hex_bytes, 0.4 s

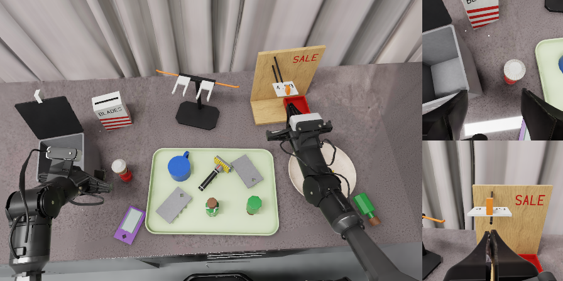R 191 631 415, -16 8 98, 99 -1 17, 0. L -314 679 256, 0 83 56, 99 8 -12, 59. Camera 848, -2 89 46, 100 2 0

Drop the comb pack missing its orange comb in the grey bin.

800800800800800800FFF64196F8927686CB8DE66A
